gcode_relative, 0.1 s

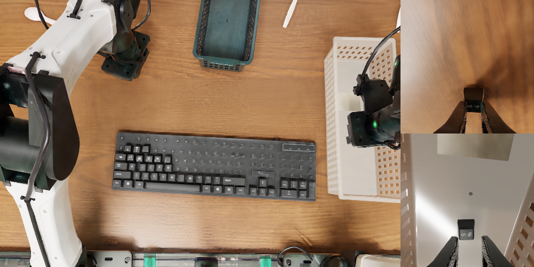R 277 -318 44, 5 -2 -100, 10 -99 3, 20. L 427 168 24, -1 1 -100, 94 -35 -2, 14. Camera 133 3 719, 21 2 -98, 1 -100 -2

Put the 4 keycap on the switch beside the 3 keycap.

T1 G91 G1 X0.0 Y0.0 Z0.0 A0.0 B0.0 C0.0 S19.4
T2 G91 G1 X-9.3 Y-3.7 Z6.4 A0.5 B-0.3 C-8.3 S8.1
